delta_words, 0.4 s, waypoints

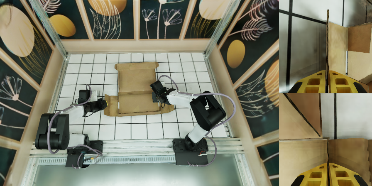R 137 914 485, -1 86 50, 100 -1 4, 1. L -212 914 424, 51 74 44, 80 -59 5, 1. Camera 951, 1 87 49, 100 -1 0

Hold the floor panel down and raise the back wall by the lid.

R right 1 up 2 near 3 tipnear 2 close 1 L near 1 cw 1 close 1
